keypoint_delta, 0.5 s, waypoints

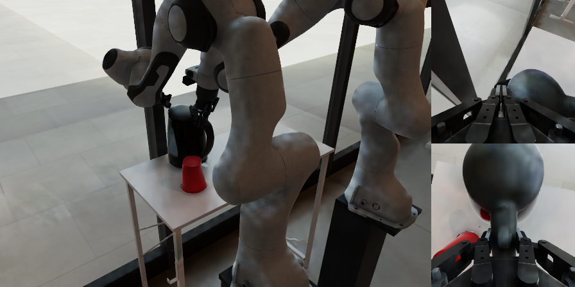R -54 538 1126, -19 97 16, 64 0 77, 31. L -188 508 1208, 39 70 60, 88 -9 -47, 1. Camera 739, 0 49 87, 100 0 0

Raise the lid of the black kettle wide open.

R497499504516498527476498480 L521472488503501496512502492
